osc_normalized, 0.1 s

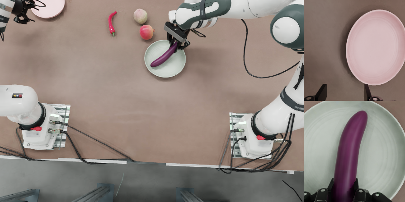R 404 -118 45, -31 24 -92, 63 78 -1, 32. L 546 633 103, 36 -19 -91, 80 -44 40, 60. Camera -178 -19 1064, 27 1 -96, 4 -100 1

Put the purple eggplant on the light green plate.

[0.000, 0.000, 0.000, 0.000, 0.000, 0.000, 0.99, 0.018, 0.053, -0.012, 0.001, -0.014, -0.015, -0.36]
